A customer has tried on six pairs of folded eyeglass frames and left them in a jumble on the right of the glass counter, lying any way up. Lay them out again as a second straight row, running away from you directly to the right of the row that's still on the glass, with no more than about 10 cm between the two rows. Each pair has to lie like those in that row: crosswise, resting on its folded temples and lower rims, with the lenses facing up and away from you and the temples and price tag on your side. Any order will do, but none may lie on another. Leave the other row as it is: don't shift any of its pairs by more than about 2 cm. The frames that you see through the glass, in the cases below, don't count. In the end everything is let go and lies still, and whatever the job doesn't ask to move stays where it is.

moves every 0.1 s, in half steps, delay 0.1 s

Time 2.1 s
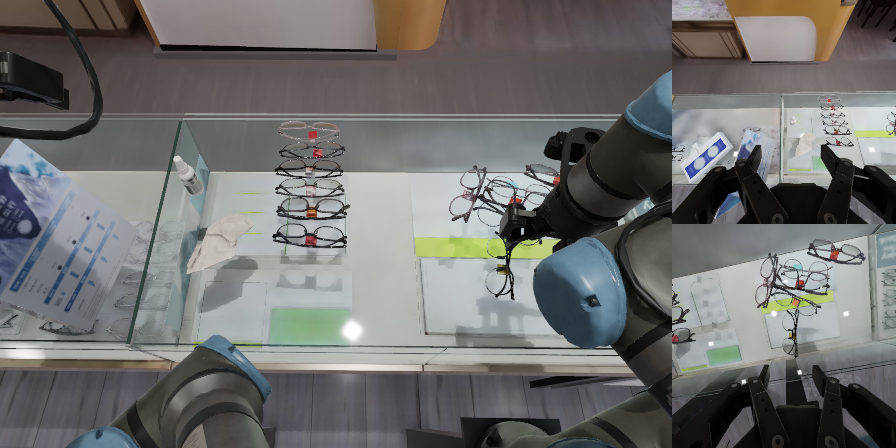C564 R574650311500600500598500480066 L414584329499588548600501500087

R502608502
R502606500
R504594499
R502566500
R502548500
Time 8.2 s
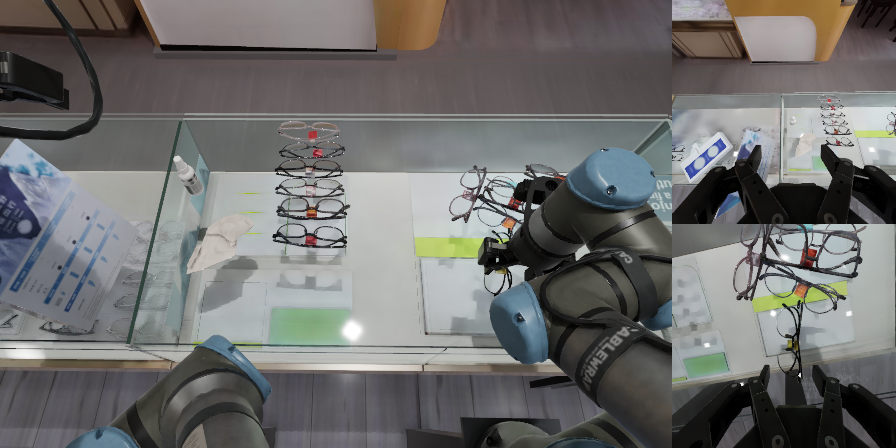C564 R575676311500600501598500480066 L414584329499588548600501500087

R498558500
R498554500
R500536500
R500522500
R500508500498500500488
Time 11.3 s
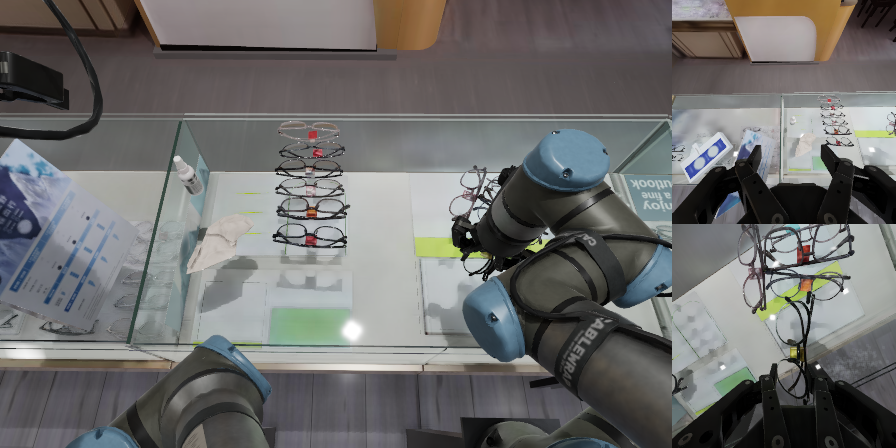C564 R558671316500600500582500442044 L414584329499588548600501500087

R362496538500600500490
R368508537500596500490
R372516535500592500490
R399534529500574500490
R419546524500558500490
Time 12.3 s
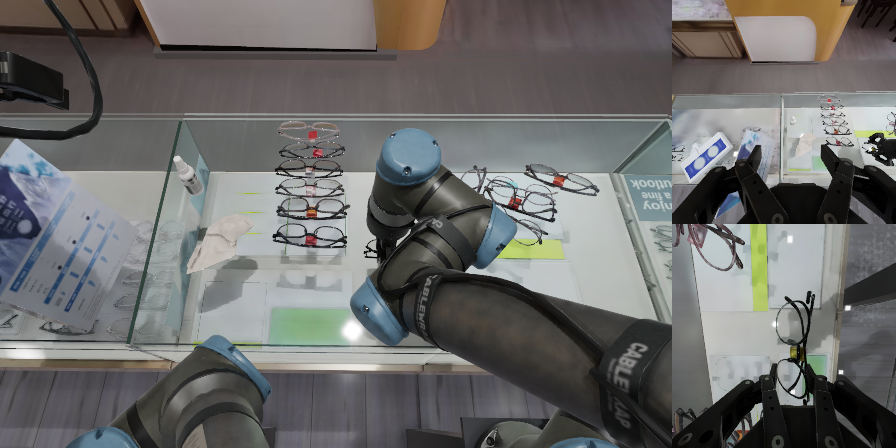C564 R520684326500600500499500400044 L414584329499588548600501500087

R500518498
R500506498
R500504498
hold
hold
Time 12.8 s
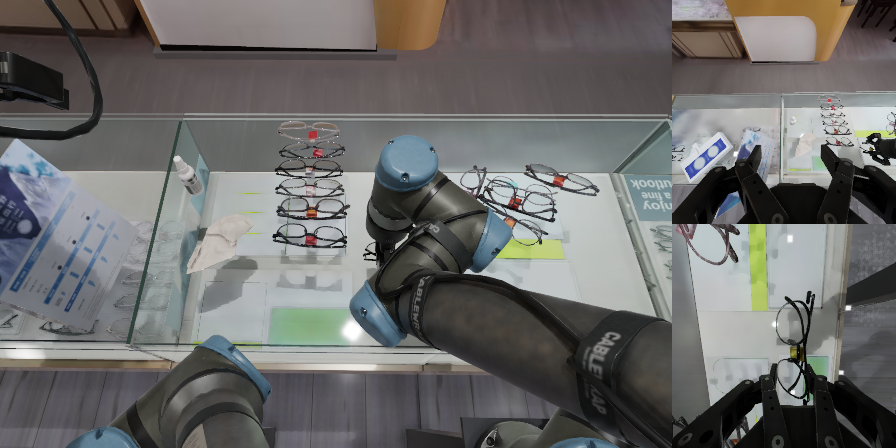C564 R520686326500600500499500400044 L414584329499588548600501500087

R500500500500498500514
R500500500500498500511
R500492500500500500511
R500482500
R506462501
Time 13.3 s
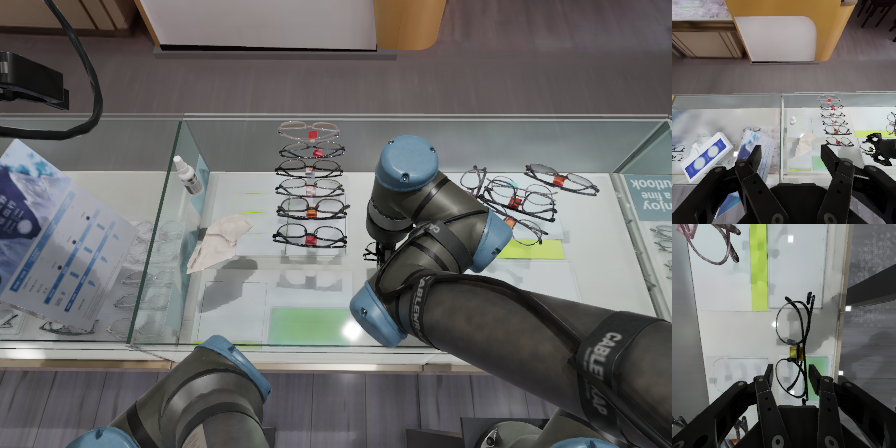C564 R521685326500600500499500400055 L414584329499588548600501500087

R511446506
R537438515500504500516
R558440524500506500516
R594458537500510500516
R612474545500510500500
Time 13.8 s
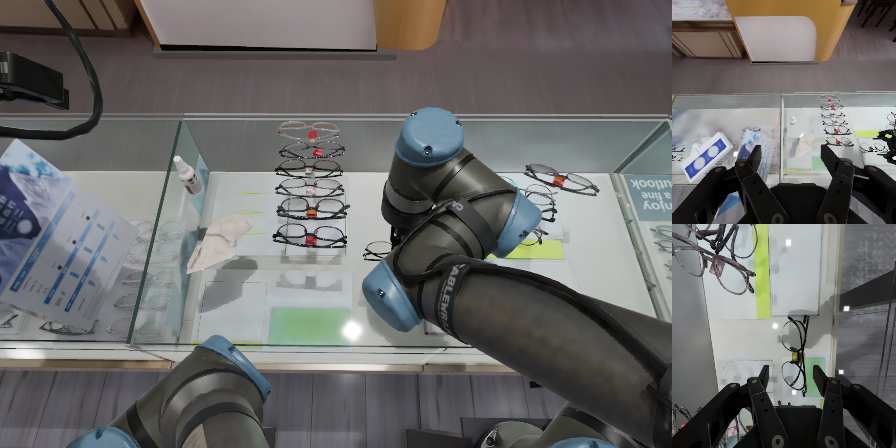C564 R530673329500600500496500400071 L414584329499588548600501500087

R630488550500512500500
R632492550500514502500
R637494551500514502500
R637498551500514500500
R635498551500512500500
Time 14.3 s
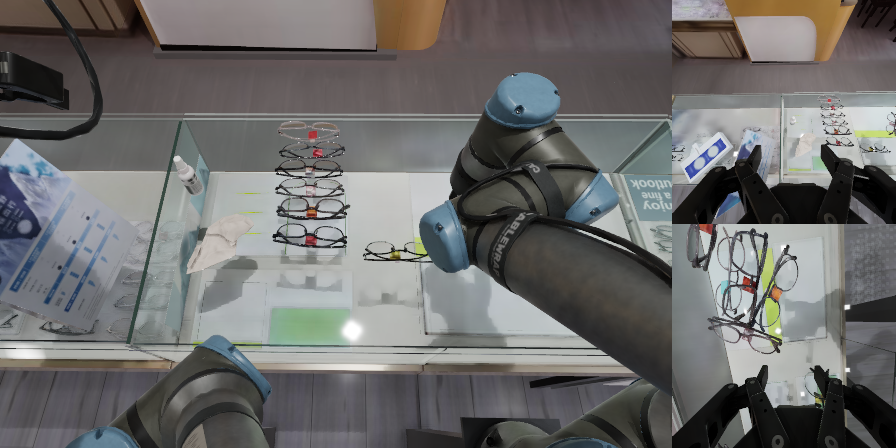C564 R557672339500600500486500401071 L414584329499588548600501500087

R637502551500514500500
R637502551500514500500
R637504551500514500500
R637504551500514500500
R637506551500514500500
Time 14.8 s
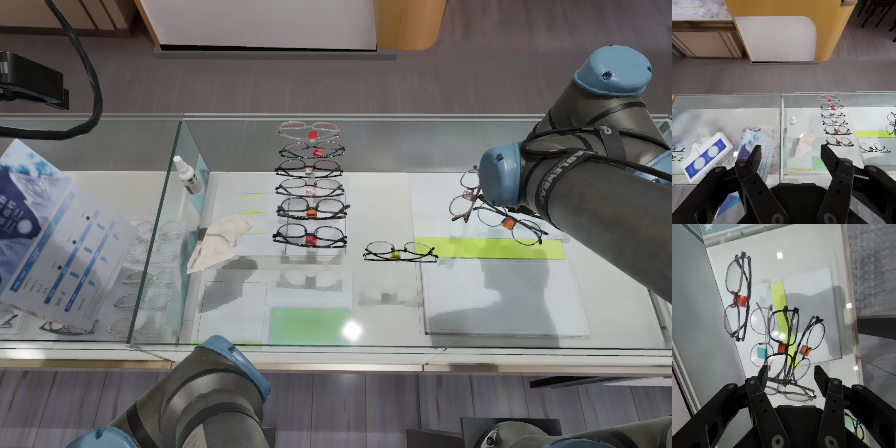C564 R588672351500600500476500403071 L414584329499588548600501500087

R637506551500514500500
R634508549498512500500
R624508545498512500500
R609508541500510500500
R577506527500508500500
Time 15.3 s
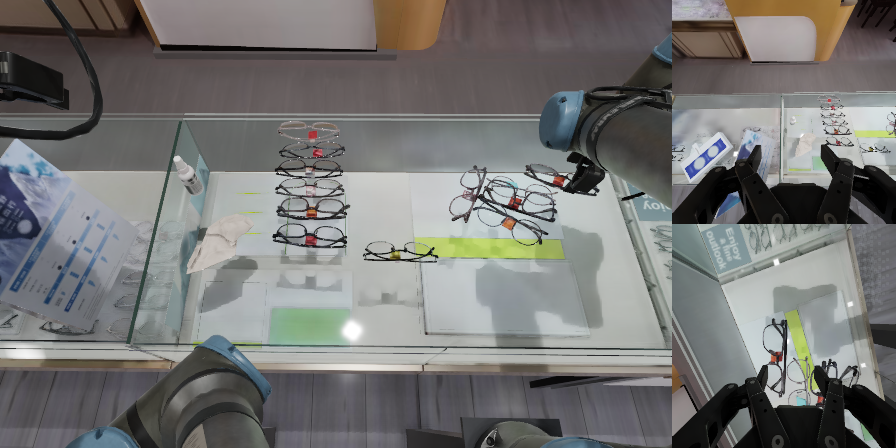C564 R619674363500600500465500406071 L414584329499588548600501500087

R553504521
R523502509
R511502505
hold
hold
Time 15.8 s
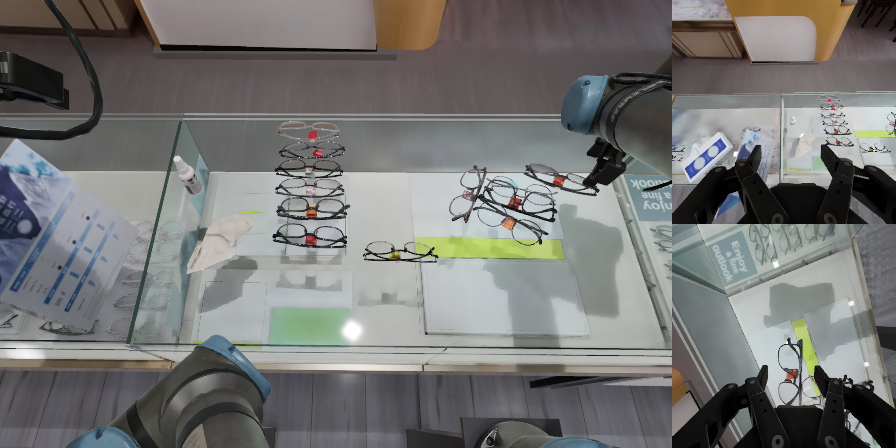C564 R626674365500600500464500407071 L414584329499588548600501500087

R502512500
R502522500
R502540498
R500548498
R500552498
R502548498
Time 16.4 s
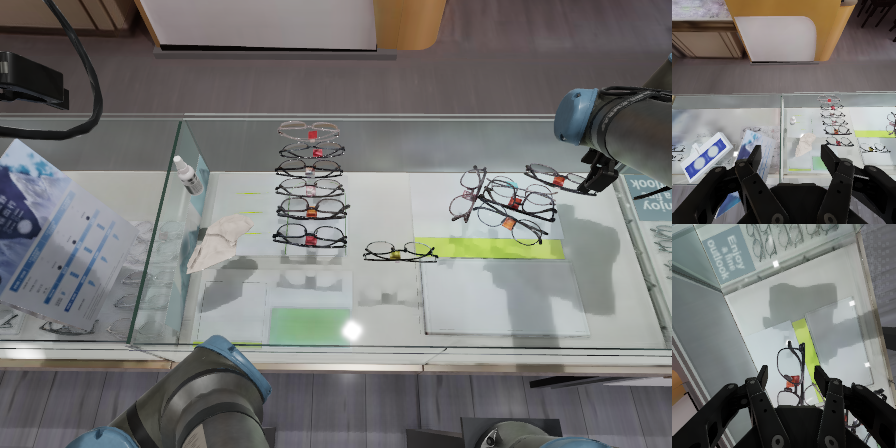C564 R626682365500600500464500407071 L414584329499588548600501500087

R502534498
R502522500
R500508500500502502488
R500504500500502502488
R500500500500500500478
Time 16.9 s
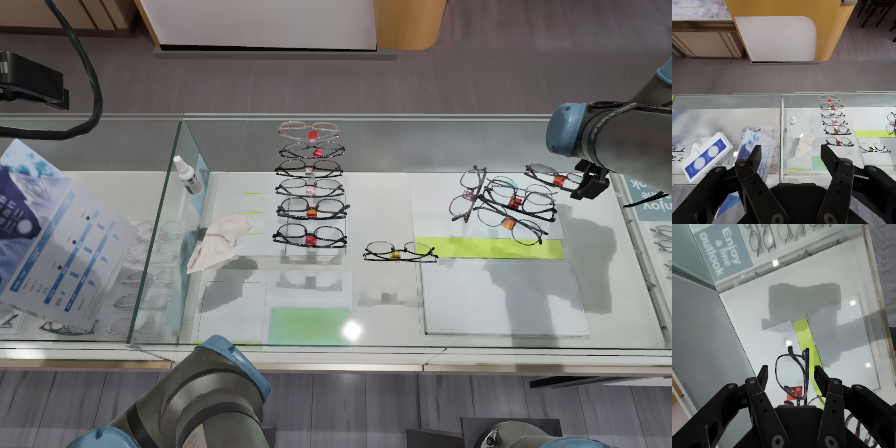C564 R627687365500600500463500407060 L414584329499588548600501500087

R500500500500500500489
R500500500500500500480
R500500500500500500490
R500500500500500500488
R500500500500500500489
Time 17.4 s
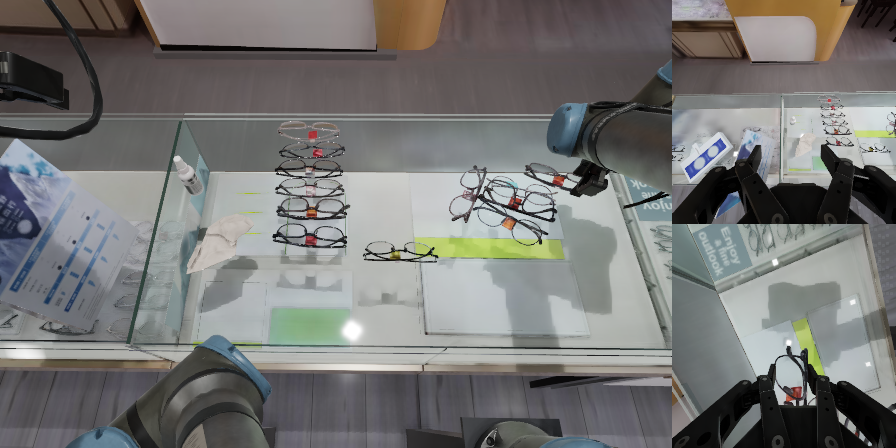C564 R627687365500600500463500407049 L414584329499588548600501500087

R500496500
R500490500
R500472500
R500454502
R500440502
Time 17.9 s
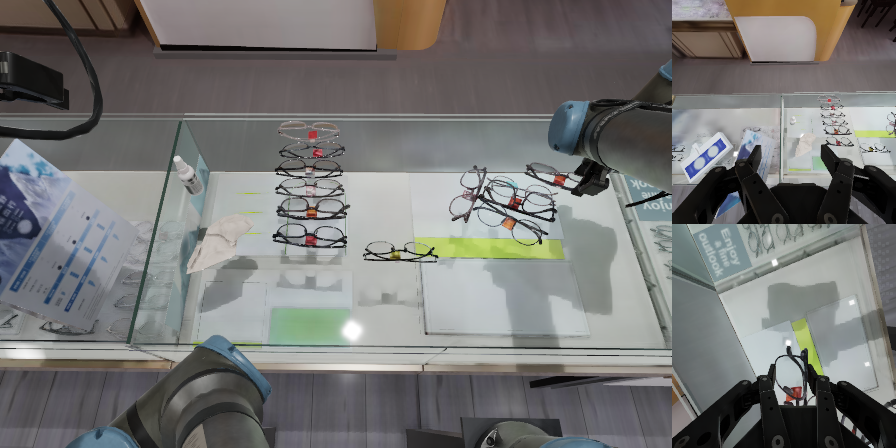C564 R627683365500600499463499407049 L414584329499588548600501500087

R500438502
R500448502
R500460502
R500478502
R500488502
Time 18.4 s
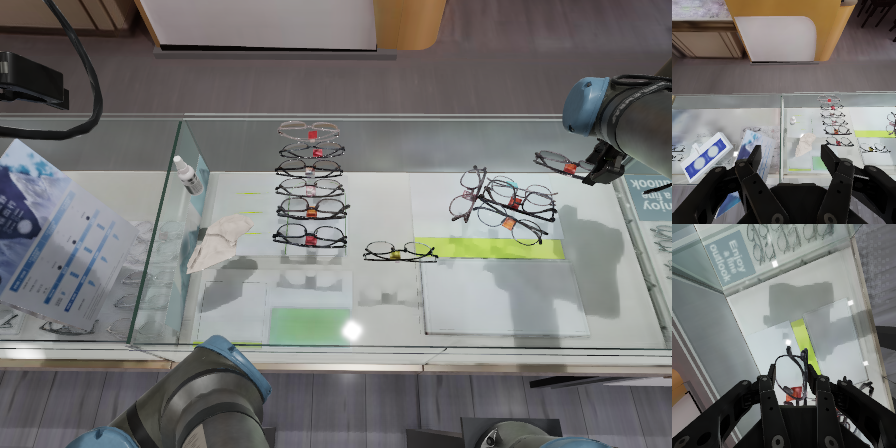C564 R627674364500600499463499407049 L414584329499588548600501500087

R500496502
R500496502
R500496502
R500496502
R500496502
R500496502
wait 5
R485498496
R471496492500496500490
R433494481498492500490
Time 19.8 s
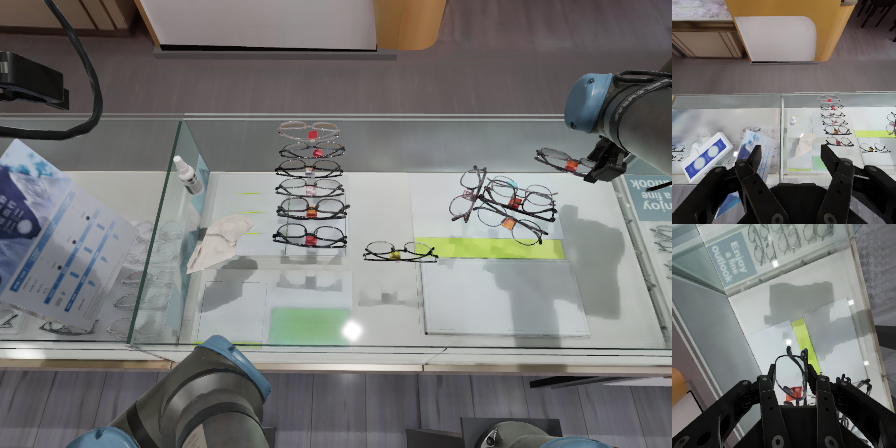C564 R625673365500600500463500407048 L414584329499588548600501500087

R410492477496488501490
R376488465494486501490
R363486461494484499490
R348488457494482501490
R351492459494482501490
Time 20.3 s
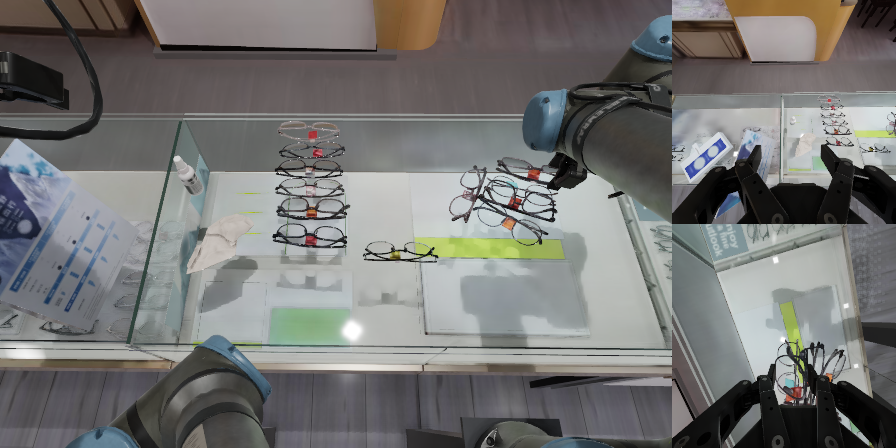C564 R598670357500600496474496403048 L414584329499588548600501500087

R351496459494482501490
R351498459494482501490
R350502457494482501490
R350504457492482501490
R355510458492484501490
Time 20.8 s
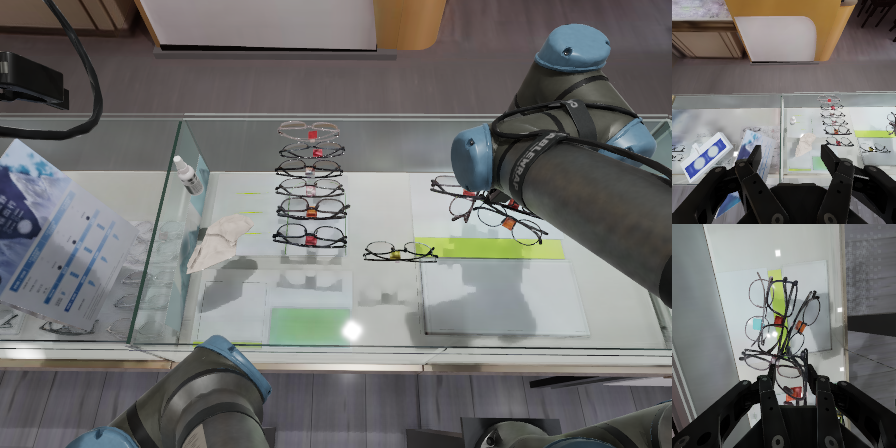C564 R565669348500600492488492401048 L414584329499588548600501500087

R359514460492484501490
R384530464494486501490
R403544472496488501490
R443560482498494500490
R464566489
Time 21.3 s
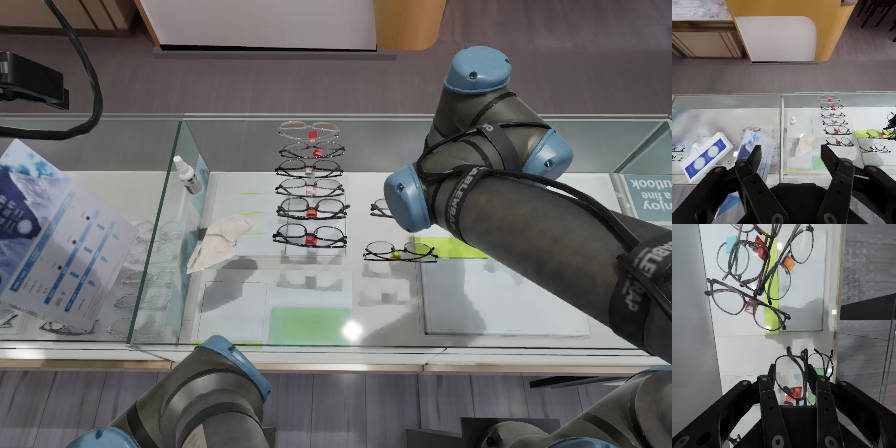C564 R541674342500599488497488401048 L414584329499588548600501500087

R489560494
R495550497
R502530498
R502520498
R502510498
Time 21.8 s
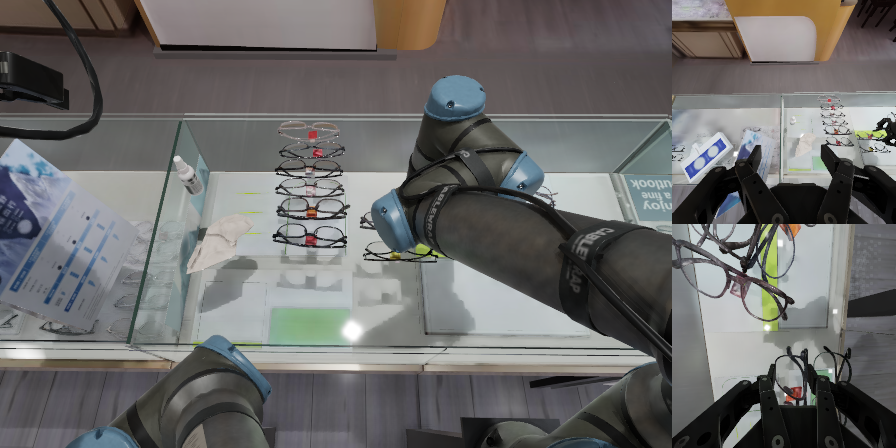C564 R538684341500599488498488401048 L414584329499588548600501500087

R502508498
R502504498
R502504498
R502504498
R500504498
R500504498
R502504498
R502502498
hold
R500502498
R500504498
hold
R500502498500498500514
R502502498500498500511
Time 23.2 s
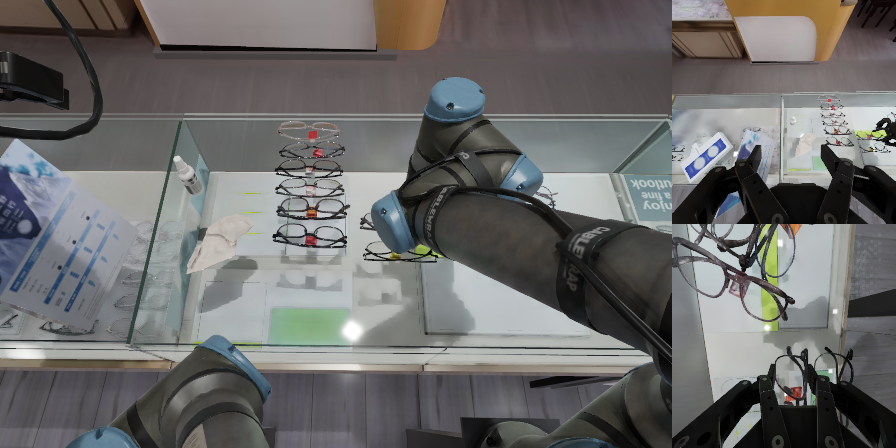C564 R538685341500599488498488401049 L414584329499588548600501500087

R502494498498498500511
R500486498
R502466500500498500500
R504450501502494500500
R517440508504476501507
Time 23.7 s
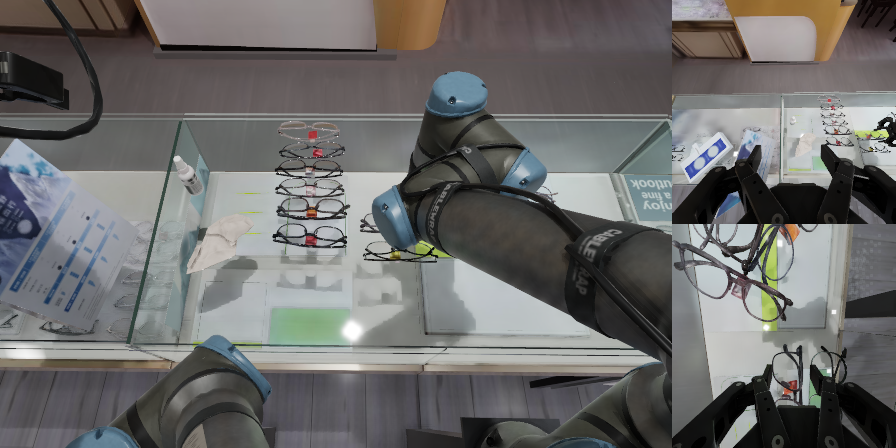C564 R539680341500599488500488401059 L414584329499588548600501500087

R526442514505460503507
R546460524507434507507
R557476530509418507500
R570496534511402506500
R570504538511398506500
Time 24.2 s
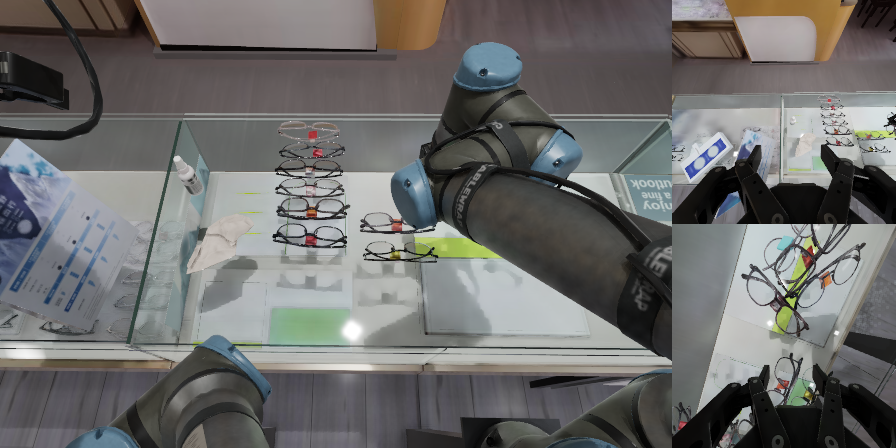C564 R549671346500600493549494413066 L414584329499588548600501500087

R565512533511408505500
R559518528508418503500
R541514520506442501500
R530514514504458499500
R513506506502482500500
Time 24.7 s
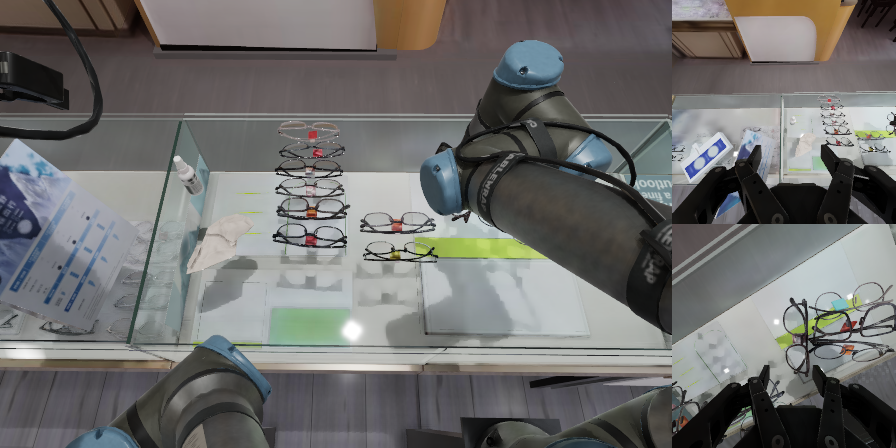C564 R560674352500600500589500453066 L414584329499588548600501500087

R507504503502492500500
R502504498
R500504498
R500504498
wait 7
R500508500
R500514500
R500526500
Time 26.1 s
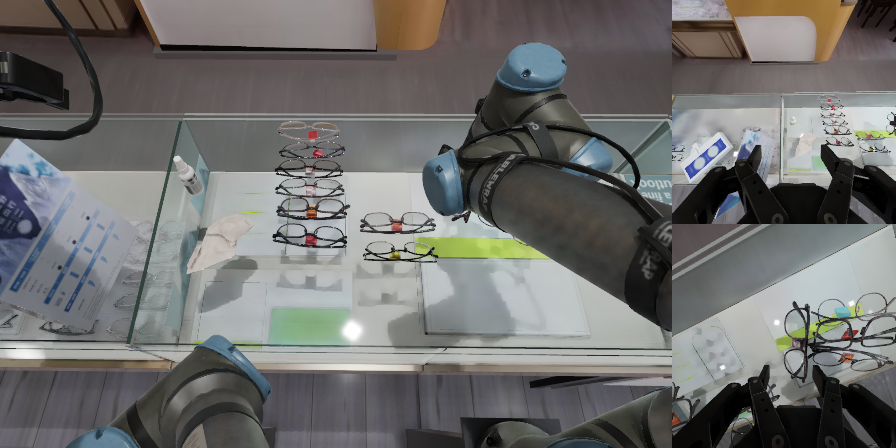C564 R561675353500600500590501457066 L414584329499588548600501500087

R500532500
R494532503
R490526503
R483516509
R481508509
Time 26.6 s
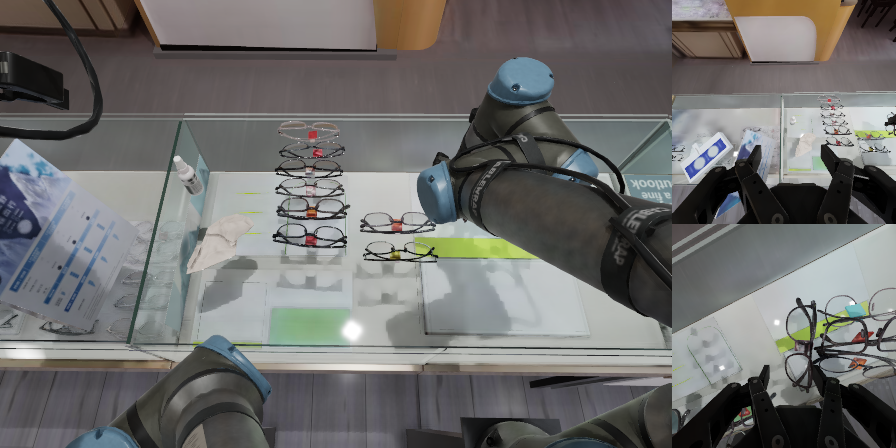C564 R560681353500600500590500457066 L414584329499588548600501500087

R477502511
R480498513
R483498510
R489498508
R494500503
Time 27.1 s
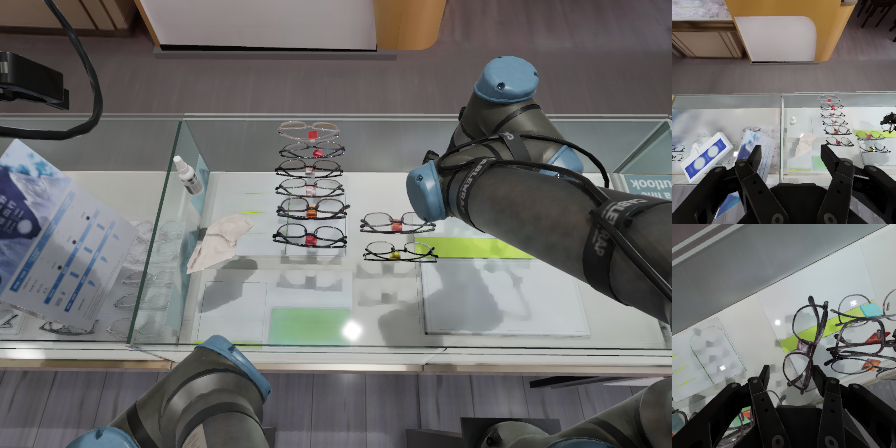C564 R555682355500600500590500457066 L414584329499588548600501500087

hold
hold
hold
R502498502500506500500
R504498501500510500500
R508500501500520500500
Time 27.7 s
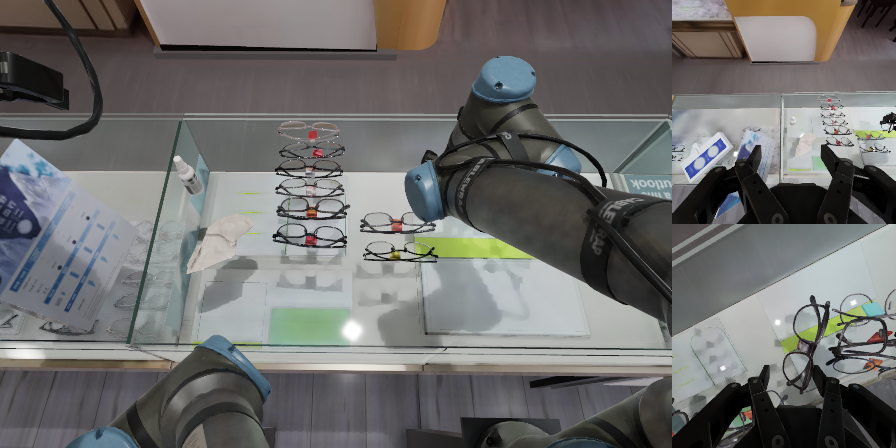C564 R555682355500600500589500455066 L414584329499588548600501500087

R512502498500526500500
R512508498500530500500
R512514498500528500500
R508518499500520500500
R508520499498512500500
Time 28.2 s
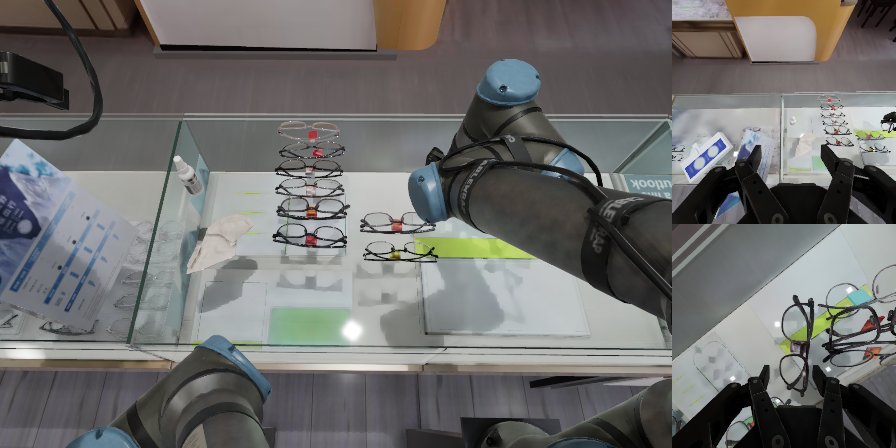C564 R557684355500600501578501438066 L414584329499588548600501500087

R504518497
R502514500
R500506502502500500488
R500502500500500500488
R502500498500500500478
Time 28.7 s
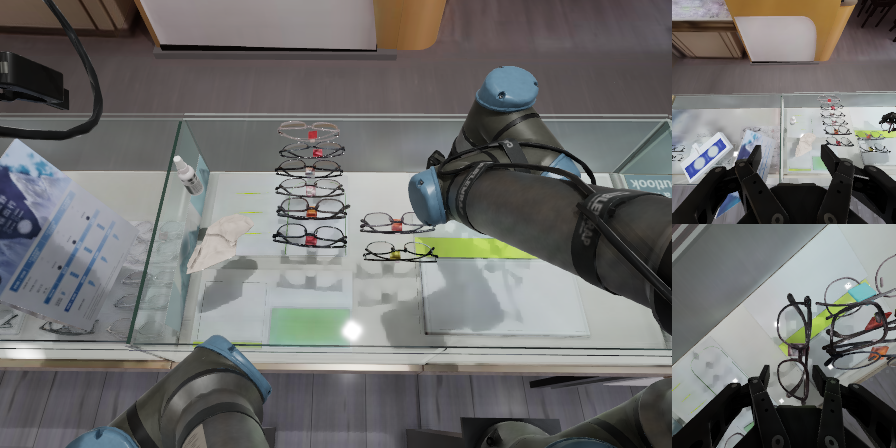C564 R558687355500600500577500436055 L414584329499588548600501500087

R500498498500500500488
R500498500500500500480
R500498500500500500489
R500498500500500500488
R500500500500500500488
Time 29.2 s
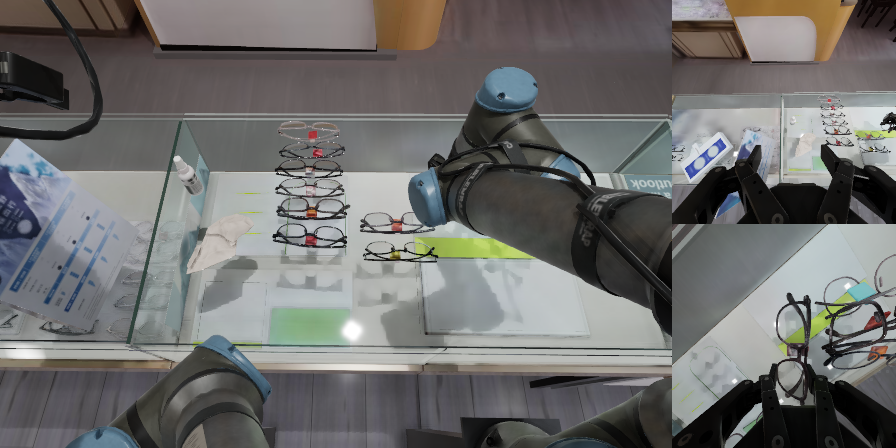C564 R558686355500600500577500436045 L414584329499588548600501500087

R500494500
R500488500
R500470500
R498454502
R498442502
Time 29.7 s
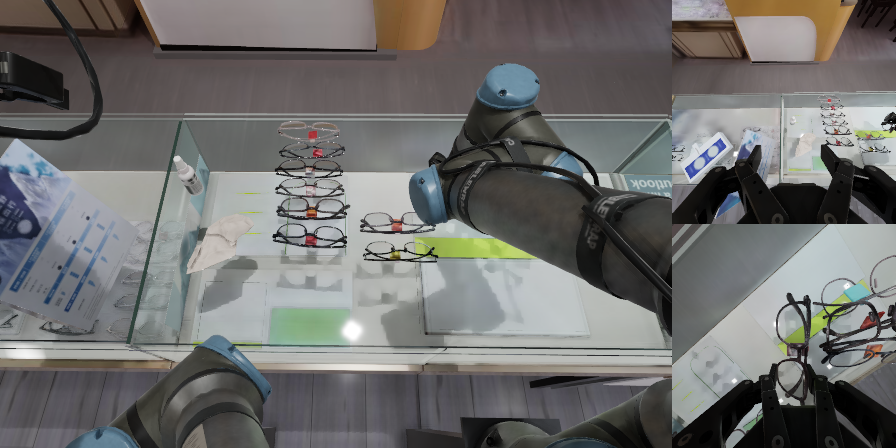C564 R558683355500600499577500436045 L414584329499588548600501500087

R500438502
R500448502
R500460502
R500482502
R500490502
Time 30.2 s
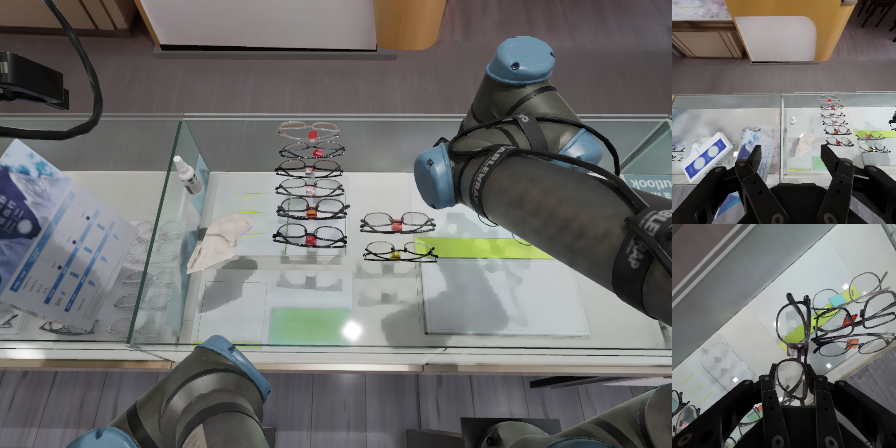C564 R558673355500600500577500436045 L414584329499588548600501500087

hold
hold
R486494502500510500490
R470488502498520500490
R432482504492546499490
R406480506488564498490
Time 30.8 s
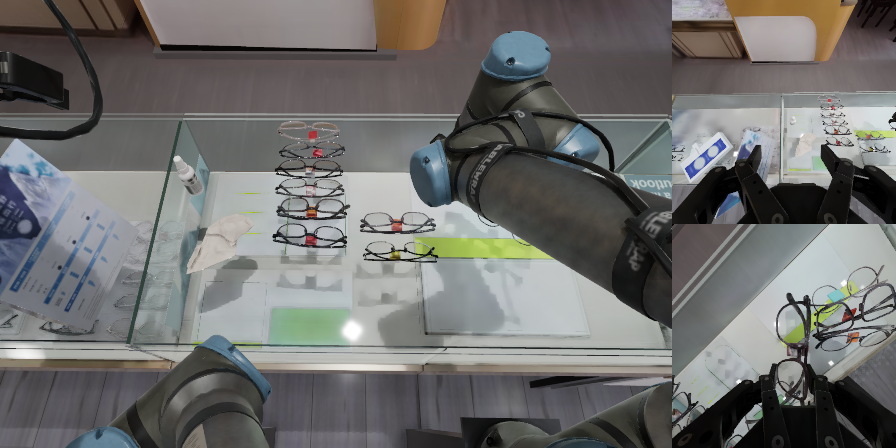C564 R553671355500600498569499428045 L414584329499588548600501500087

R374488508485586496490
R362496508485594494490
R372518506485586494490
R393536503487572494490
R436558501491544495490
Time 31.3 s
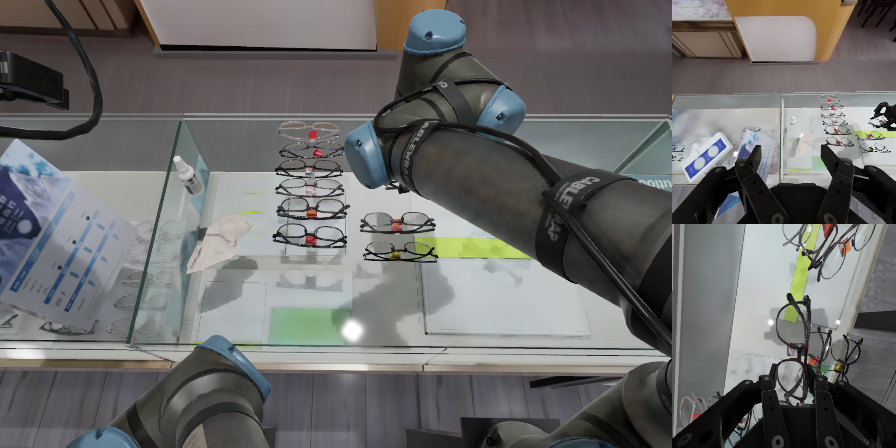C564 R526673357499599487511487401045 L414584329499588548600501500087

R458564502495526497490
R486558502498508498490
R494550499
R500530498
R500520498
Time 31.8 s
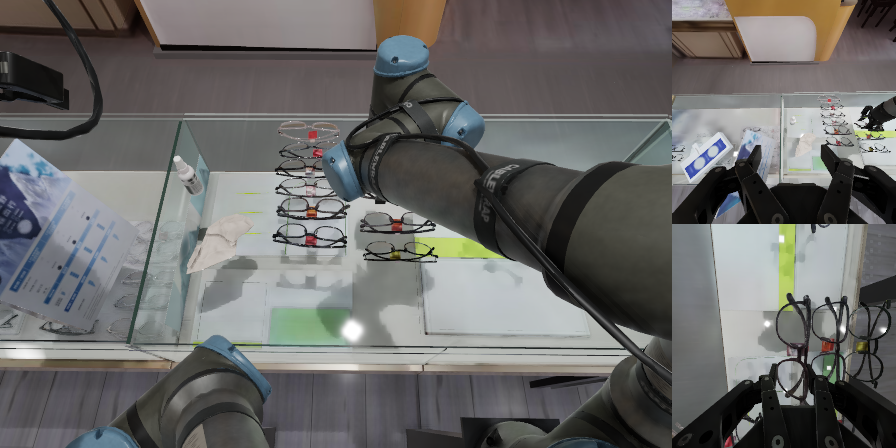C564 R521684357499599485499485401045 L414584329499588548600501500087

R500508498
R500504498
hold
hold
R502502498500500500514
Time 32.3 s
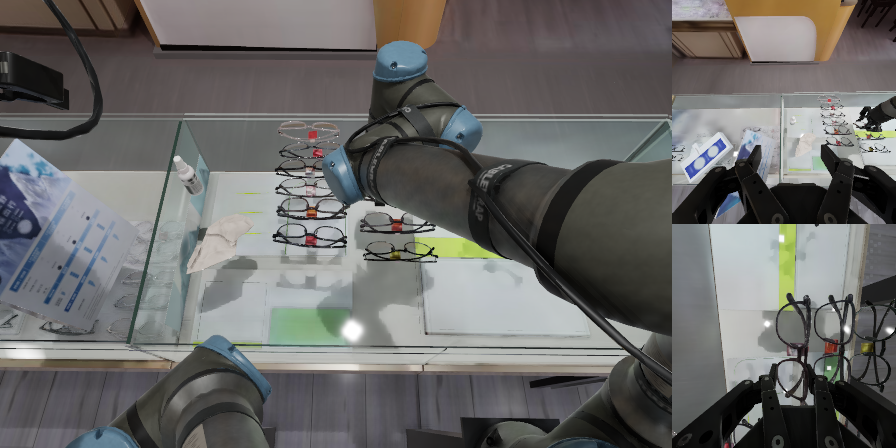C564 R521685357499599485499485401045 L414584329499588548600501500087

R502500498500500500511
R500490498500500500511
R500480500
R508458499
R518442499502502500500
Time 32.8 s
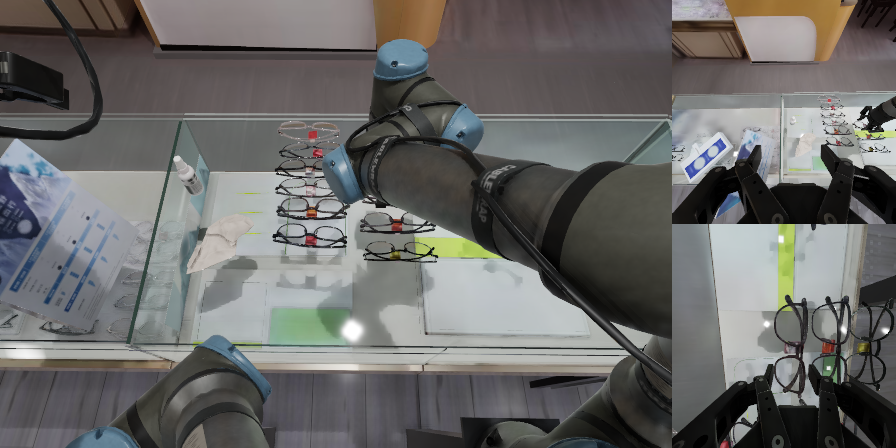C564 R521683357500599485499485401055 L414584329499588548600501500087

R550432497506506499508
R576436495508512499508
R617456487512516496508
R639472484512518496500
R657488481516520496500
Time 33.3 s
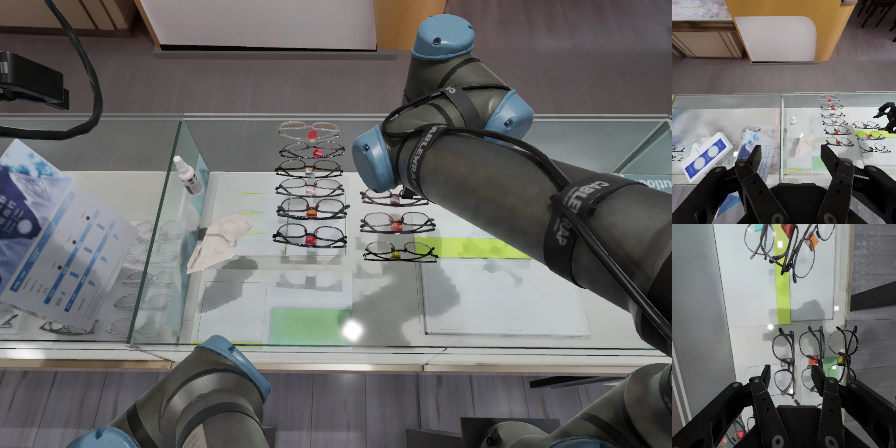C564 R540671355501600491490491401064 L414584329499588548600501500087

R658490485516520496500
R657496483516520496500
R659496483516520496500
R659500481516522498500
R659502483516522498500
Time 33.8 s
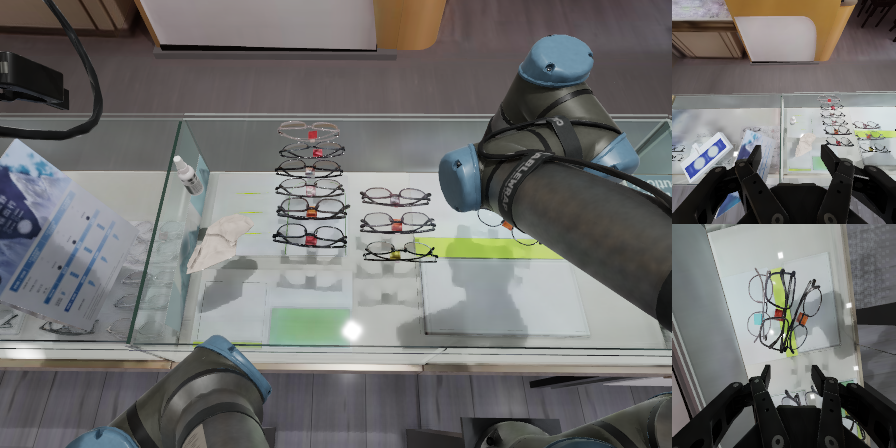C564 R575669351503600503475503403064 L414584329499588548600501500087

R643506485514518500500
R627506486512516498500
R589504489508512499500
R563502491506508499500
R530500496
